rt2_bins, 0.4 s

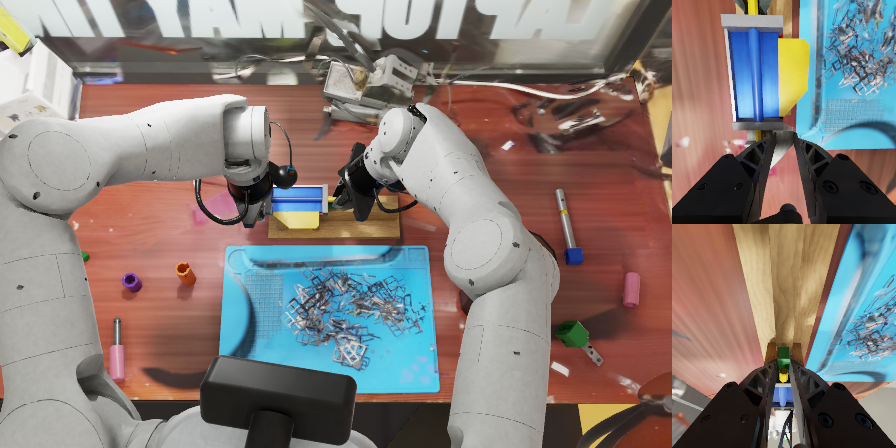R 517 32 75, -8 49 -87, -98 -18 -1, 14. L 463 164 95, -1 -2 -100, -98 -19 2, 24. Camera 0 -62 1121, 41 7 -91, 17 -98 0

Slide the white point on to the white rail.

0 128 128 128 128 128 128 255 127 128 127 128 129 128 255
